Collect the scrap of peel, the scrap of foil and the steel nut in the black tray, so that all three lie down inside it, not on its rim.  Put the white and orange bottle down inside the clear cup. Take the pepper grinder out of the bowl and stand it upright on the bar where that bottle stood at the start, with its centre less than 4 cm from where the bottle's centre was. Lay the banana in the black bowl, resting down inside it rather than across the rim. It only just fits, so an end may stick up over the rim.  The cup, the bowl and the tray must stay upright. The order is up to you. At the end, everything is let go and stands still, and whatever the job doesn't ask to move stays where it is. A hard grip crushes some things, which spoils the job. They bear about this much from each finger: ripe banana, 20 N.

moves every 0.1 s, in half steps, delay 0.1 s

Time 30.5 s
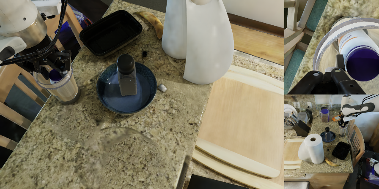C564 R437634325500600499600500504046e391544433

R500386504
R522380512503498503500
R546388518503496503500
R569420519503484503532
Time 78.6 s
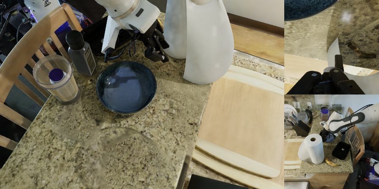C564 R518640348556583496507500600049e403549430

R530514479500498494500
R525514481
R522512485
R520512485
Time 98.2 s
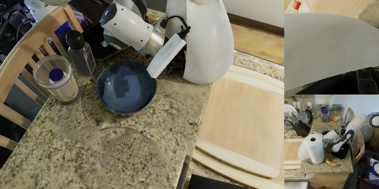C564 R545661346580558484442570458000e404579393

R500510496
R500510496
R500510496
R500510496
R500510496
R500510496
R500510496
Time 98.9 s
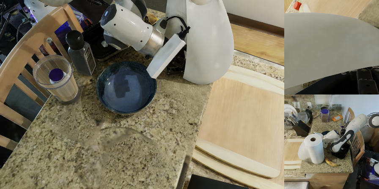C564 R545661346581557484442570458000e404580393

R499510498
R499510498
R499510498
R499510498
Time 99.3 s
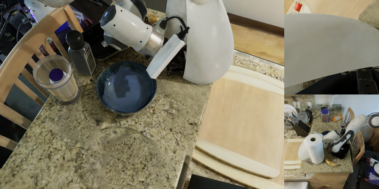C564 R545661346581556483442570458000e404580392

R499510498
R499508498
R499508498
R499508498
R499508498
R501508497
R503508497
R504508494
R506508493
R506508493
R504508494
R505508496
R505508496
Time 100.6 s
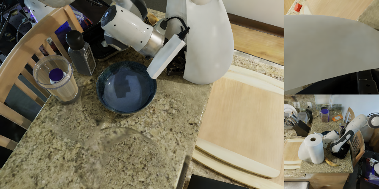C564 R545661346581556483442570458000e404580392

R503508497
R503508497
R503508497
R503508497
R502508499
R502508499
R501508502
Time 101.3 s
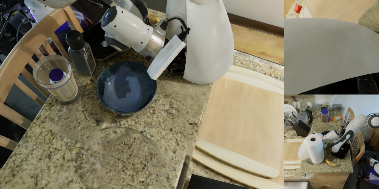C564 R546662345581556483442570458000e405581392

R500508504
hold
hold
hold
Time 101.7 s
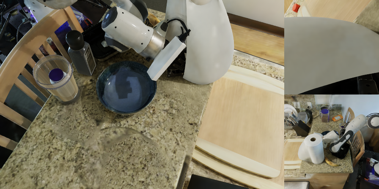C564 R546663345581557483442570459000e405581392

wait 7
R498500505
R492500508503500503500
R487500510506502504500
R482500509508502503500
R477502512509504505500
R473502513511504506500
R468502516513506505500
R462502518514506507500
R458502519516506508500
R453502522516506508500
R451502523516504508500
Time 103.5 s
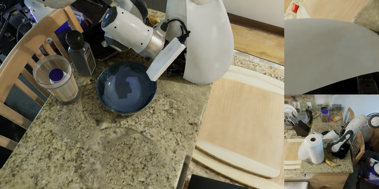C564 R545663345580558484441571462000e404581392

R449502523516504508500
R455502523515504509500
R462502522512504508500
R466502523509502507500
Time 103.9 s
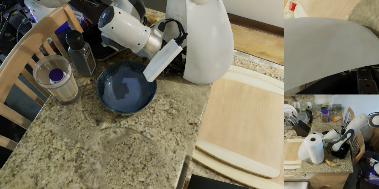C564 R543663345579559485440572465000e401580392

R470502521508502508500
R470502521507502506500
R470502521507502506500
R470502521507502506500
R470502521507502506500
R470502521507502506500
R470502521507502506500
R470502521507502506500
R470502521507502506500
R470502521507502506500
R475500517507502506500
R480500515504502505500
R484498513504502505500
R489498509
R494496507502502504500
R496496506
R496496506
R496496506
R496496506
R496496506
R496496506
R496496506
R496496506
R496496506
R496496506
R496496506
R496496506
R496496506
R496496506
R490496508
R485494511504502505500
R479496513504502505500
R476496514507502506500
R470496517509502507500
R465498519510504509500
R465498519509504507500
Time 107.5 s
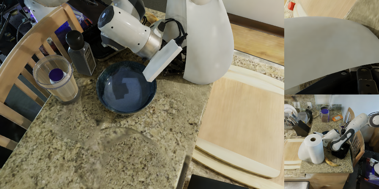C564 R542663345579560486439572466000e401579392

R466496518509504507500e476474510
R468496517509502505500
R468496517507502506500
R472496516506502504500
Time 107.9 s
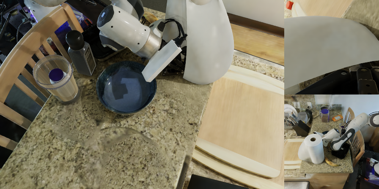C564 R541663345578561487438572467000e400579392

R475496517506502504500
R476496516
R482496514
R488496514
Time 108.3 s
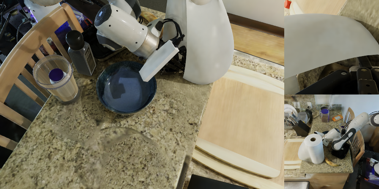C564 R539663346577562487437572469000e398578392

R493496509
R499496507
R502496504
R503496501
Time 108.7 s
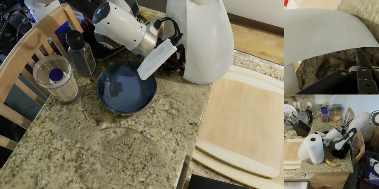C564 R537663348576563488436571470000e397576393

R504496500
R506496500
R506496500
R506496500
R506496500
R506496500
R506496500
R508488503510506498500
R510478509523512497500
R519476514533510497500
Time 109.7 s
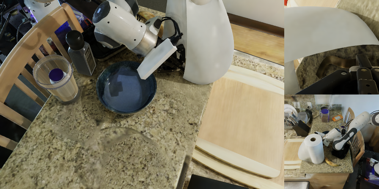C564 R537663349576564488436572472000e397576393

R526476511540508497500
R523478499531506496500
R528484489524504495500
R531492485519502494500
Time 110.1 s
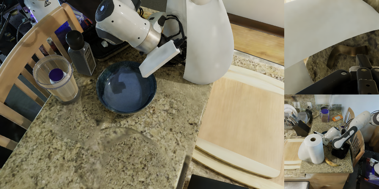C564 R539661353575566496434574485000e395577392

R534494488517502495500
R531492485513502495500
R528492484510502494500
R525494483508502492500
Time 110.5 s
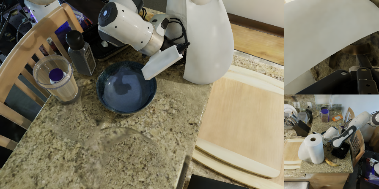C564 R541663354574567501433574490000e395580390

R524498484506502493500
R523500482504502494500
R520500481502502495500
R518500482
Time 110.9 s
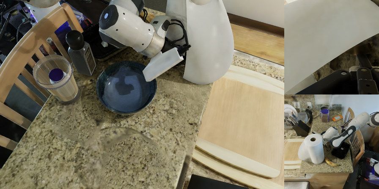C564 R542663354575566502434575492000e395581389

R517500484
R517500484
R517500484
R515500485
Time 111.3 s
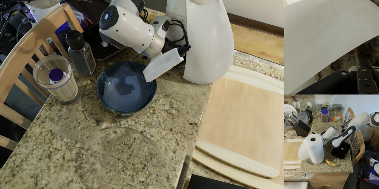C564 R542663353575566503434575493000e395582389

R512500486
R506500489
R501500493
R498500494
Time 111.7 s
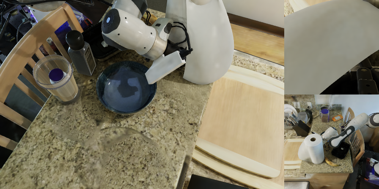C564 R544663352576564503436576494000e397584388

R495500498
R496500500
R496500500
R496500500
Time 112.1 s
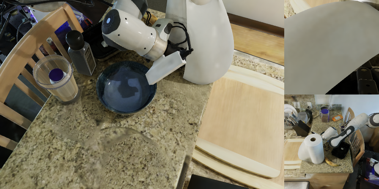C564 R544663352576564503436576493000e397584388

R496500500
R496500500
R496500500
R496500500
R496500500
R488500498501502502500
R481502497502504504500
R474502495500508504500
R469502498500512504500
R465502499500516504500
R464502502502518504500
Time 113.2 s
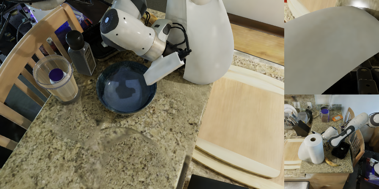C564 R543663350576565500435576494000e397582389

R465502504502520506500
R466502506502520506500
R466502507503520507500
R466502507504520509500
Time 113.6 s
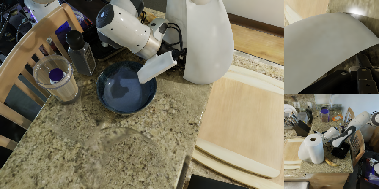C564 R539663348575566494434575498000e397577392

R465502510506518508500
R465502510506518508500
R467502509506516508500
R470502510507514506500
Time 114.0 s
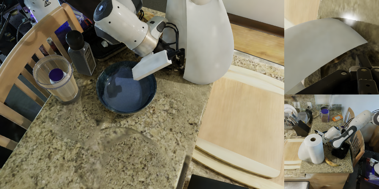C564 R535663347571569490431572504000e398572396

R478502514507512506500
R478502515507510506500
R480502515509510505500
R483502516509510505500
